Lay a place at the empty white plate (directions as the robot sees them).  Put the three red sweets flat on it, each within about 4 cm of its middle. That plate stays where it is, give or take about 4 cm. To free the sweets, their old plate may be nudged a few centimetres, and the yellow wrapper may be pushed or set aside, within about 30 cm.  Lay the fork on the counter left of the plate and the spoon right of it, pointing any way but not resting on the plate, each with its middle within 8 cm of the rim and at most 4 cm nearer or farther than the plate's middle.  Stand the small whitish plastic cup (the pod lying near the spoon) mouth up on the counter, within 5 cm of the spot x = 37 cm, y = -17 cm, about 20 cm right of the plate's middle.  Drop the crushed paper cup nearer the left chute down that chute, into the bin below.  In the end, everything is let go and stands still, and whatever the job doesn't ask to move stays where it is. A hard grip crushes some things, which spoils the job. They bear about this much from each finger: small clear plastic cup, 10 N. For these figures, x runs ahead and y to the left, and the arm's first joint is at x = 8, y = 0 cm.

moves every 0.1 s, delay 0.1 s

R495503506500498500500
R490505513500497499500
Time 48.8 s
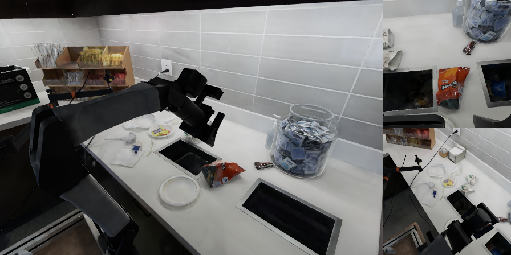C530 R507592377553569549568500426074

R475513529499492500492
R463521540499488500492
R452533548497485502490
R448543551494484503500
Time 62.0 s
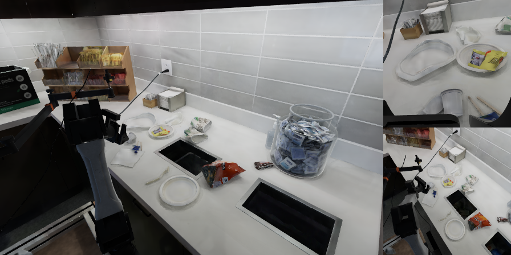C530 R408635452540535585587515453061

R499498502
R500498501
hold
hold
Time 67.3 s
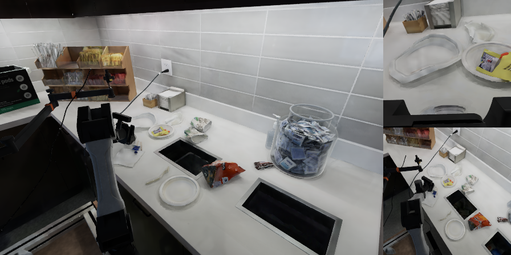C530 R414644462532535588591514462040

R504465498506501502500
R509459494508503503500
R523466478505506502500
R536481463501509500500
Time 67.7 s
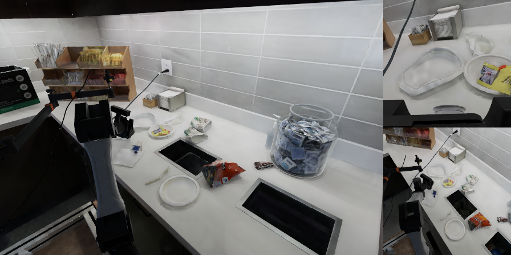C530 R414632462531529590591519462040

R550496449497511498500
R559504442495513498500
R566505438495515498500
R567502437495516498500
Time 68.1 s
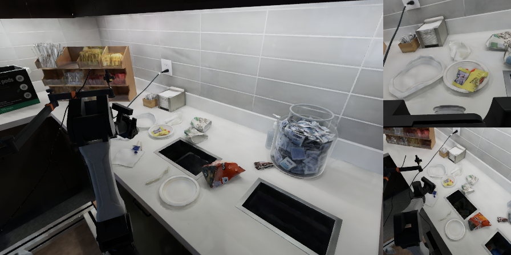C530 R427625446539529587587519454040

R564501436495515497500
R562503435493515497500
R562507434492514497500
R562509433491514496500
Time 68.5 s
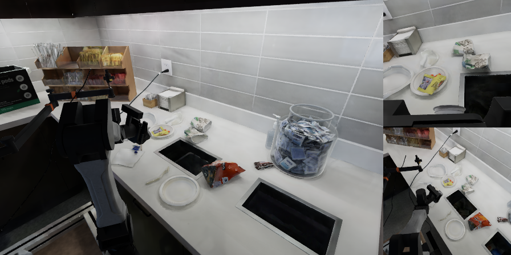C530 R446618427553529580579518441040

R561512431489514496500
R560513431488513496500
R559513433488512496500
R558515435487510496500
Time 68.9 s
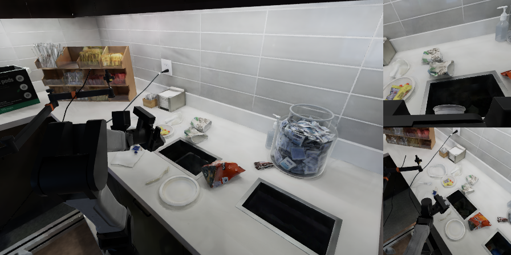C530 R466614407566529570568517429040

R555520439487507495500
R553524443486505495500
R553529447486503495500
R553531452487502496500
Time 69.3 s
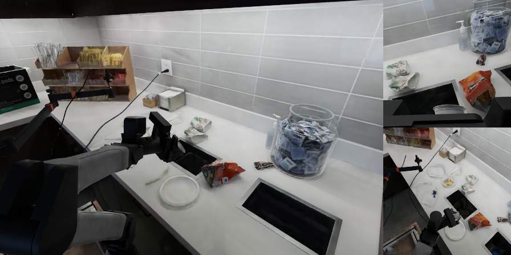C530 R488611387578526556555513417040

R550530459489500496500
R547525466493498494500
R548516471497497492500
R551510472500497490500
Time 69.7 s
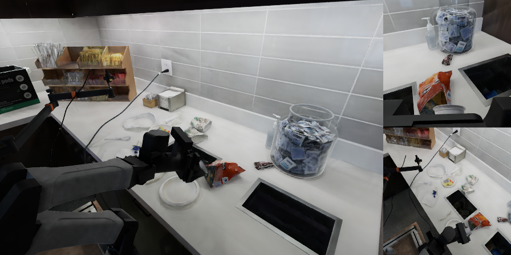C530 R507618368586529542543504410040

R557509470500498489500
R560510467499499489500
R558513466498499490500
R555515465498499491500
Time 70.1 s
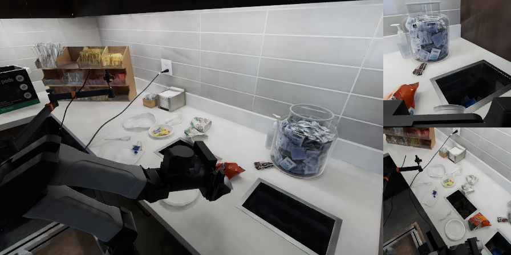C530 R527623353592525531532501405040

R540515473499498493500
R529516479499498495500
R509518491499496497500
R495523497498495501500
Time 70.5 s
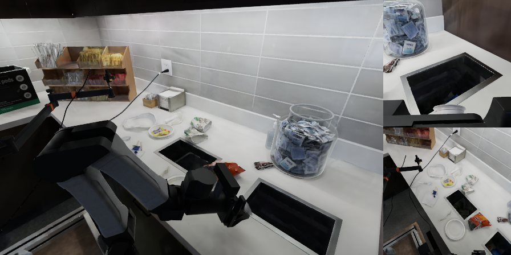C530 R537632340593527525526501403040

R484529499498495504500
R476538497497496508500
R476538497497497508500
R480532498498497507500
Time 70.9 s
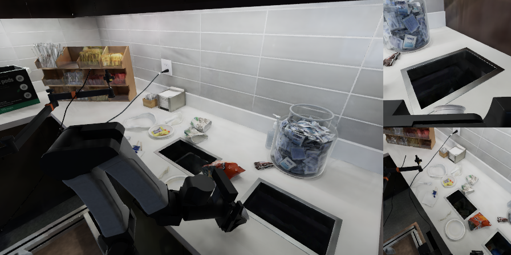C530 R534637340592530526527501404040

R487522499498497504500
R492515500499497502500
R495512500499497501530
R494513500499497502530
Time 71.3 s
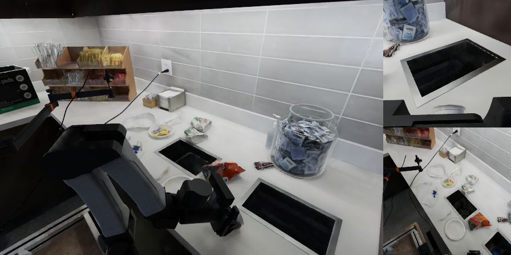C530 R531641339591533526527501404045

R494514500499497502519
R494514500499497502500
R494512500499498502500
R497505501
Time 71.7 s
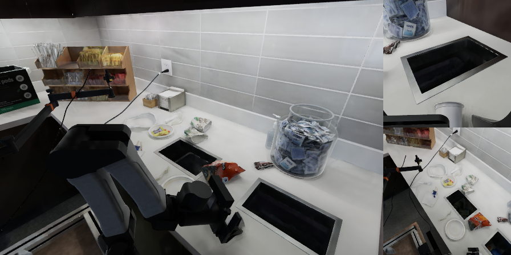C530 R530643339590535527528501404070

hold
R501498501
hold
hold
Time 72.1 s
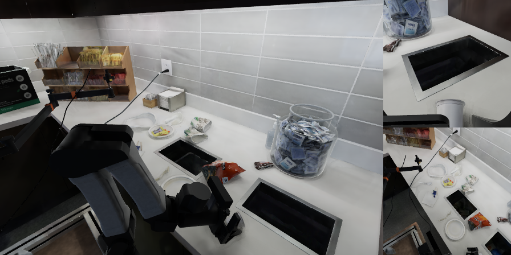C530 R530643339590534528530501404070

R499502500
R499502500
R499502500
hold
R496505499498500506500
R493508498496500512500
R493508497494500517500
R497501497493501519500
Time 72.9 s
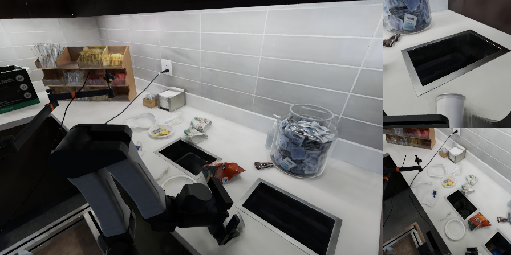C530 R528646339587540528530501405070

R499497497493501520500
R495499497492501523500
R490502496490501526500
R487501495489501528500
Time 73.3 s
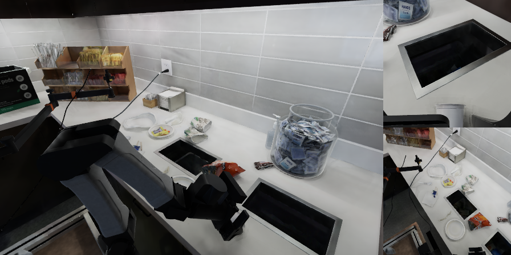C530 R530643339580554526530501405070

R487500494488501529500
R485502493488501531500
R482505492487501534500
R479504491486501536500
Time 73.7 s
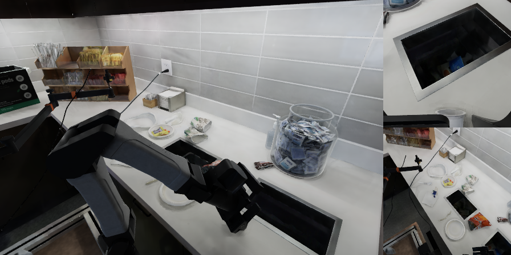C530 R531639339566572522531501405070

R478502491485501537500
R477501491485501537500
R475501491484501538500
R473501490484500540500
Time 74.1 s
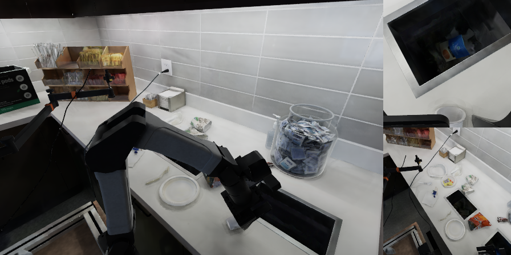C530 R532638339541590514531501405070

R473499490483500540495
R473497490484500539495
R475495490484500537500
R477493491485500536500
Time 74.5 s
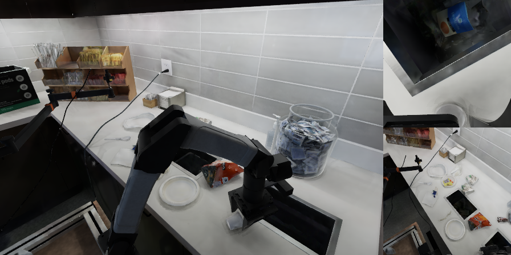C530 R531639339509600503532500405063

R483494492487500529500
R488495494489500523500
R486497494491500516500
R487500495493500511500
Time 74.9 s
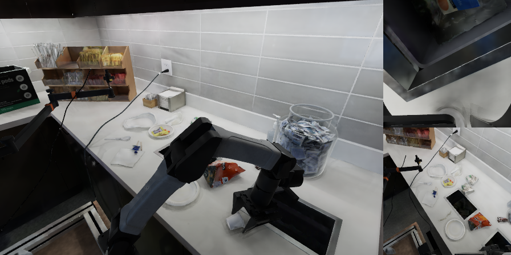C530 R532640339485599495532500405064

R488498496494500507500
R492496497495500505500
R494495497495500504500
R494495497495501503500
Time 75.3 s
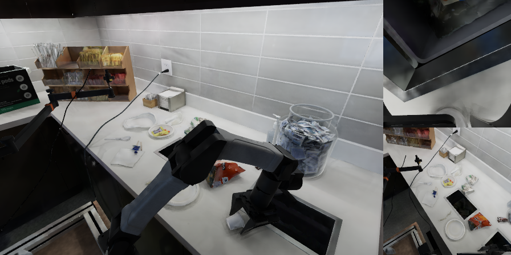C530 R530641339479598493533500406064

R496495497496501503495
R496495497496501502495
R497495498497500502495
R498496499498500501496
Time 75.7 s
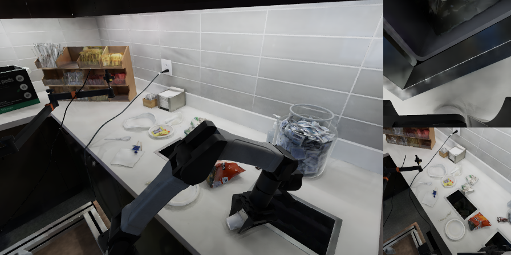C530 R529641338477597491532499405057

R500497500499500501495
R500499500499500500495
hold
R500501500500500500495
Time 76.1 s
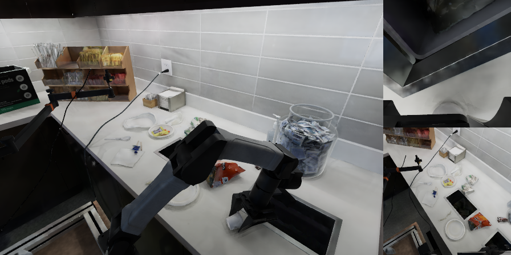C530 R529639338477597489532497405048

R500501500500500500495
R500500500500500500495
R500500500500500500495
R500500500500500500495
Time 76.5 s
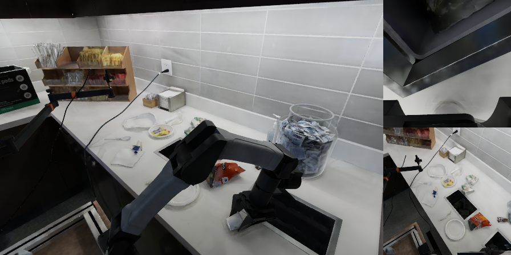C530 R529639338477597489532497405047

R500500500500500500495
R500500500500500500509
hold
hold
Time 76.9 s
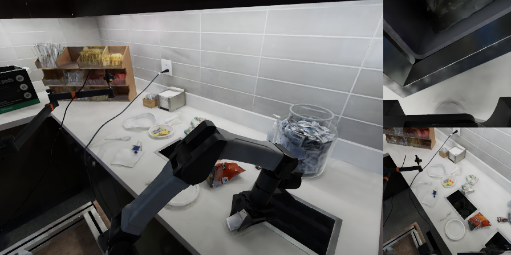C530 R529639338477597489532497405047

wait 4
R504488501503500493500
R508476502505500486500
R511468503508500478500
R516460505511500469500
R524464507513500462500
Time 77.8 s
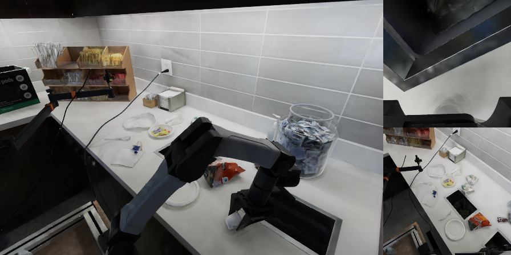C530 R528636338482598490532496405047

R529473508515499458500
R531485509515499458500
R531491509515498458500
R533490509516498458500
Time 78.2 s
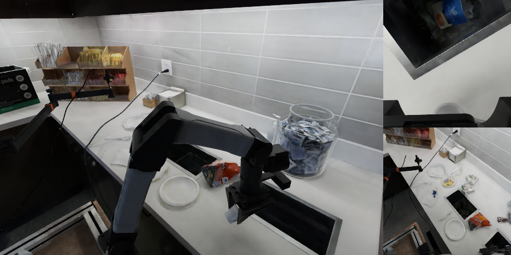C530 R527632338513599498531495405047

R534486509517498457500
R536481509516497456500
R536479509516497456500
R534478510515496457500
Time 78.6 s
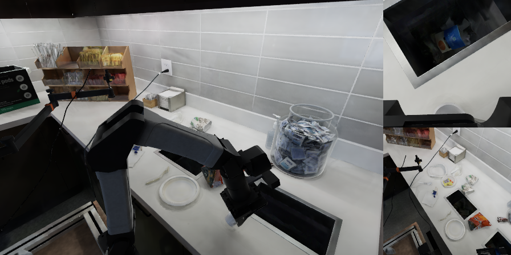C530 R529636338546588510529496404047

R532477509514496458500
R530476508513497460500
R528474507513497461500
R527472507512497462500
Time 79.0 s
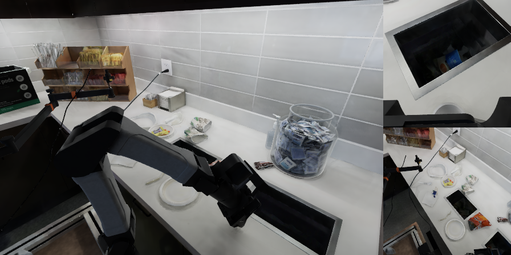C530 R531639339566573517528498404047

R525470506512497462500
R521470506511497465500
R518470505510497467500
R511476504509498474500
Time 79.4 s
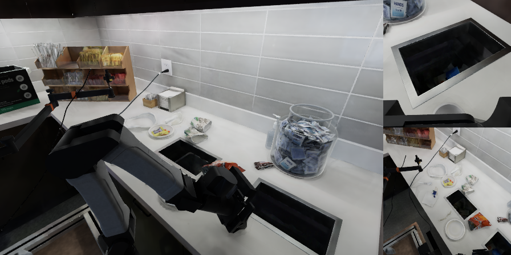C530 R534641339581555523528498404047

R503486502507498481500
R497494501505498489500
R492502500503498495500
R491504500502498497500
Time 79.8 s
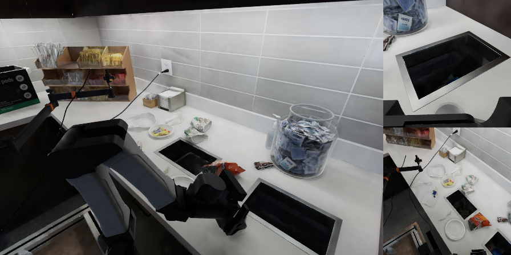C530 R534642339586544525528499404047

R490505499502498498500
R491505500
R492505500
R492505500501498501523
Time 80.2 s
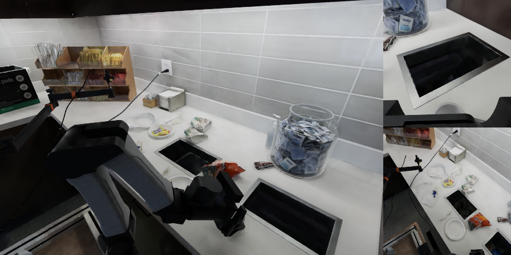C530 R533642339588541525528499404047

R492505500501498501523
R493504500501498501514
R493504500
R495502500
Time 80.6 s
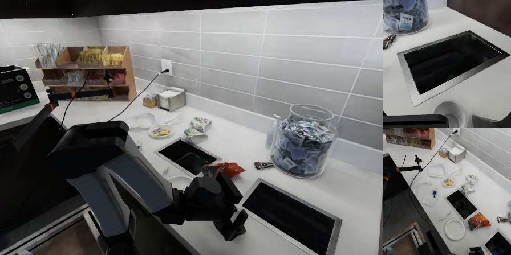C530 R532644339587543526529499404070

R498499501
R501495501
R502494500
R503495500
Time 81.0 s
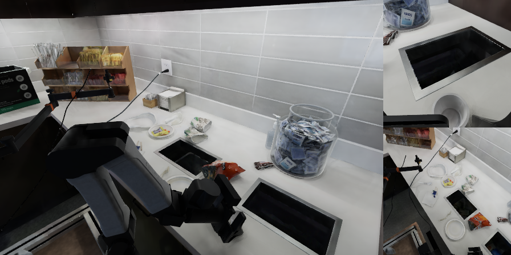C530 R530645339586544527530500405070

R503495500
R503495500
R502495500
R502495500
R502495500
R502496500
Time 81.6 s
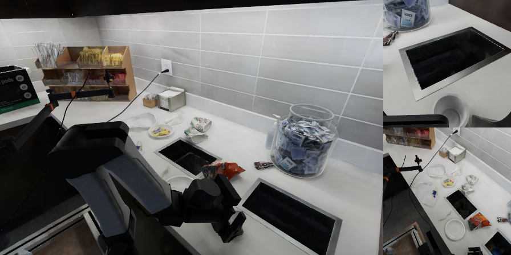C530 R531644339586543527530500405070

R501498500
hold
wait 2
R498492499
R496484499500500502500
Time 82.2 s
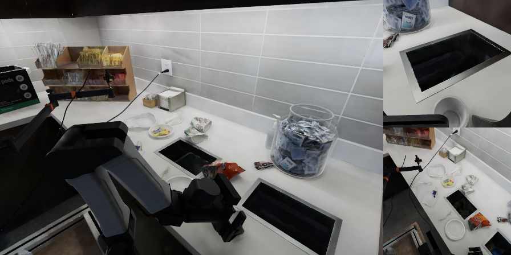C530 R531643339587542527530500405070

R495475499
R494474499499500506500
R496473499499500507500
R495474500499500508500
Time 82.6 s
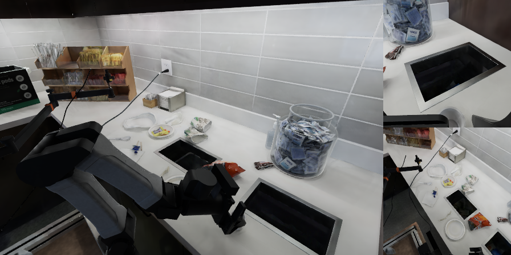C530 R532632339589536528530499405070

R488481507499496508500
R481486513499492507500
R467497526498485507500
R456503540498479506500
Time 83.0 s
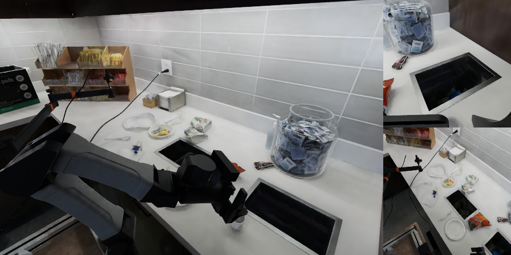C530 R530622341589535530532499405070

R445510552498473506493
R437520556498470507493
R432530556496469509495
R432533556495468509500
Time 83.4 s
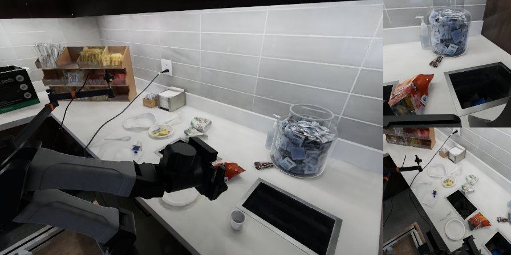C530 R516618357579530554557498418061

R433527555495468507495
R435522554495469505500
R435518554496469503500
R437515554497470502500
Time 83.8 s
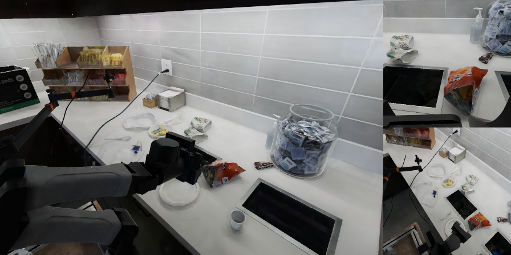C530 R496622376553533578583499444059

R440515554497471501494
R442512556498471499494
R442509557499470498495
R443500560502470497500
